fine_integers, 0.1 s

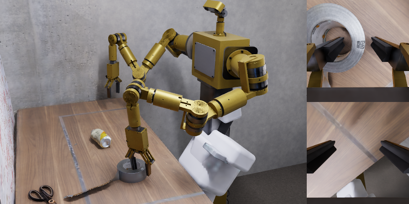R 430 -482 93, 1 -3 -100, -72 -70 1, 91. L 520 385 37, -14 -11 -98, -64 77 0, 60. Camera 933 1681 856, -32 -88 -34, -94 34 0
42987,-48201,9271,28734,-12129,327,9098,52032,38518,3660,10055,-27945,887,6045

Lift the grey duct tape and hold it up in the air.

42784,-48199,9144,28721,-12144,320,9098,52032,38518,3660,10055,-27945,887,2066
